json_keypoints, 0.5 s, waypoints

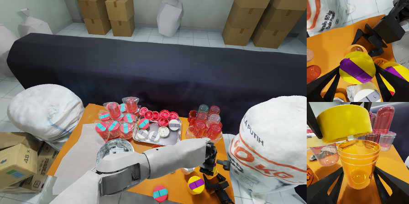R 383 -278 43, 95 31 -9, 31 -95 0, 71. L 398 -252 129, -14 -30 -94, -90 44 -1, 82. Base. Camera 158 60 965, 66 1 -75, 0 -100 0
{"right": {"points": [269.1, -315.3, 54.1, 368.6, -235.0, 42.6, 396.8, -321.7, 43.0]}, "left": {"points": [414.2, -215.7, 242.7, 351.9, -229.3, 128.9, 443.7, -273.7, 129.7]}, "base": [0.0, 0.0, 0.000]}

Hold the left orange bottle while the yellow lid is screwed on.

{"right": {"points": [268.9, -315.8, 54.7, 374.9, -255.3, 42.6, 390.3, -303.2, 43.1]}, "left": {"points": [414.1, -223.9, 230.9, 370.2, -246.4, 117.3, 425.3, -273.1, 117.8]}}
